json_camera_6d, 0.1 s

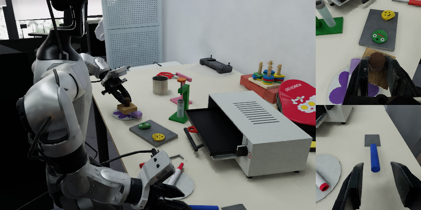R 53 202 611, 87 29 40, 27 40 -88, 39. L -112 -15 1049, 64 74 -20, -61 34 -71, 21. Camera 510, 0 -91 -42
{"right": {"position": [0.053, 0.202, 0.611], "rotation": [0.414, -0.870, -0.269, 0.266, 0.398, -0.878], "gripper": 0.039}, "left": {"position": [-0.112, -0.015, 1.049], "rotation": [0.458, -0.584, -0.671, -0.613, 0.339, -0.713], "gripper": 0.021}}

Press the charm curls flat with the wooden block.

{"right": {"position": [0.053, 0.202, 0.611], "rotation": [0.414, -0.870, -0.269, 0.266, 0.398, -0.878], "gripper": 0.040}, "left": {"position": [-0.108, -0.013, 1.038], "rotation": [0.446, -0.589, -0.674, -0.626, 0.333, -0.705], "gripper": 0.000}}
